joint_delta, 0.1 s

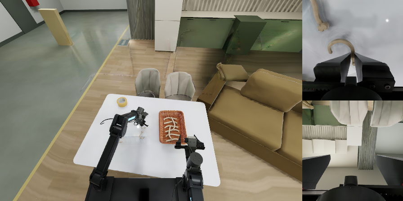R joints -6 6 0 -1 -2 -2, 247 -269 322, 99 -7 -13, 7 100 -3, 86. L joints -20 159 115 -32 4 17, 507 58 25, 20 -16 -97, 61 79 0, 7. Camera -90 -53 1052, 66 2 -75, 1 -100 -1

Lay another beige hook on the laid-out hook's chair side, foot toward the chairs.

L503516513497509526493
